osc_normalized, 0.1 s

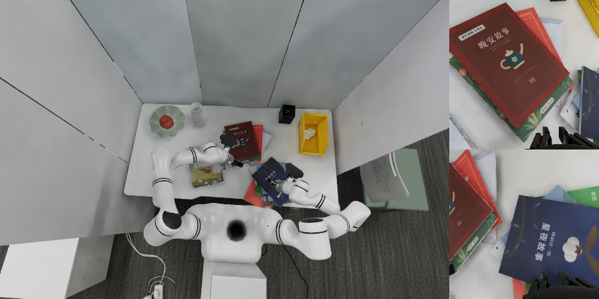R 228 -189 80, 22 18 -96, -46 -85 -26, 19. L 330 -17 80, 9 -42 -90, -45 -83 34, 14. Camera 16 49 1310, 30 1 -95, 6 -100 0

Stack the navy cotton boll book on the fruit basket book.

[-0.063, -0.153, -0.008, 0.002, 0.020, -0.092, 0.38, 0.010, -0.151, -0.007, 0.009, -0.060, -0.079, 0.58]
